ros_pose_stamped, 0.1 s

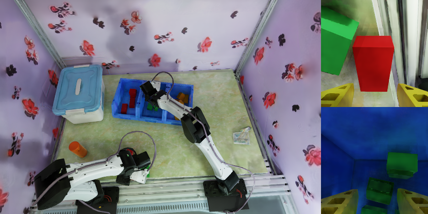R 540 20 53, 66 3 -75, -12 -98 -15, 40. L 85 173 37, 5 20 -98, -97 24 0, 45. Camera -105 -3 953, 53 -2 -85, -6 -100 -2
right_pose: {position: {x: 0.5404, y: 0.0197, z: 0.0527}, orientation: {x: -0.931, y: 0.081, z: -0.353, w: 0.048}}
right_gripper: {position: 0.0402}
left_pose: {position: {x: 0.0846, y: 0.1732, z: 0.0374}, orientation: {x: -0.611, y: 0.785, z: 0.064, w: 0.080}}
left_gripper: {position: 0.0448}

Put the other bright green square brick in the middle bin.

right_pose: {position: {x: 0.5371, y: 0.0186, z: 0.0466}, orientation: {x: -0.933, y: 0.074, z: -0.349, w: 0.038}}
right_gripper: {position: 0.0463}
left_pose: {position: {x: 0.0881, y: 0.1750, z: 0.0224}, orientation: {x: -0.611, y: 0.785, z: 0.060, w: 0.084}}
left_gripper: {position: 0.0409}
